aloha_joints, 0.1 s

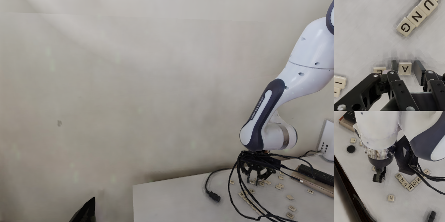R joints 1 49 -5 -117 16 165 34, 541 -64 13, -1 0 -100, 78 62 -1, 31. Camera 113 523 545, 89 -34 -30, -36 -93 0
[0.011, 0.853, -0.093, -2.049, 0.277, 2.888, 0.591, 0.35]

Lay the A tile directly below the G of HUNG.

[0.008, 0.852, -0.091, -2.050, 0.277, 2.888, 0.590, 0.00]
